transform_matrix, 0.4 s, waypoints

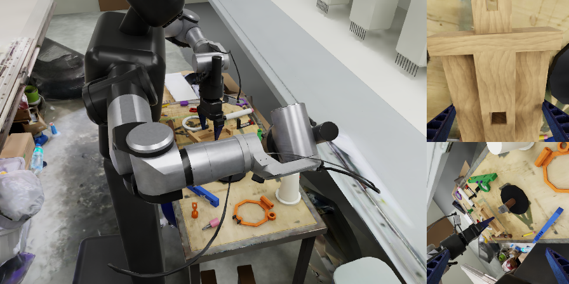R 332 -263 297, 9 71 -70, -46 -59 -66, 103. L 232 137 67, 0 -14 -99, 40 -91 12, 92. Camera 113 -981 905, 9 78 -62, 99 -12 0
right matrix: 0.884 -0.459 0.093 0.332 -0.382 -0.592 0.709 -0.263 -0.271 -0.662 -0.699 0.297; gripper: 0.103
left matrix: 0.915 0.404 0.001 0.232 0.400 -0.906 -0.136 0.137 -0.054 0.125 -0.991 0.067; gripper: 0.092

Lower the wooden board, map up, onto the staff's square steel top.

right matrix: 0.883 -0.459 0.093 0.332 -0.382 -0.592 0.709 -0.263 -0.271 -0.662 -0.699 0.297
left matrix: 0.959 0.284 0.002 0.246 0.249 -0.838 -0.486 0.119 -0.136 0.467 -0.874 0.128; gripper: 0.051
